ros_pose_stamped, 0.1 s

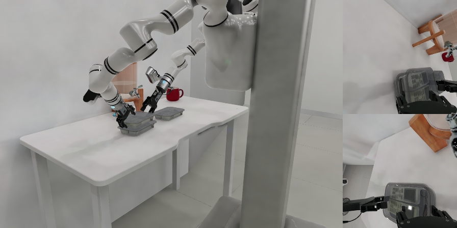R 387 66 73, 13 71 -69, 16 -70 -69, 62. L 377 197 74, 24 -69 -68, -9 -71 70, 62. Camera -394 1014 425, 53 -80 -28, -83 -56 0
right_pose: {position: {x: 0.3870, y: 0.0656, z: 0.0734}, orientation: {x: -0.918, y: -0.049, z: -0.092, w: 0.383}}
right_gripper: {position: 0.0620}
left_pose: {position: {x: 0.3768, y: 0.1973, z: 0.0737}, orientation: {x: 0.916, y: 0.006, z: 0.131, w: 0.379}}
left_gripper: {position: 0.0620}

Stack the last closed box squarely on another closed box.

right_pose: {position: {x: 0.3882, y: 0.0598, z: 0.0733}, orientation: {x: -0.918, y: -0.047, z: -0.093, w: 0.382}}
left_pose: {position: {x: 0.3780, y: 0.2035, z: 0.0729}, orientation: {x: 0.917, y: 0.008, z: 0.133, w: 0.377}}
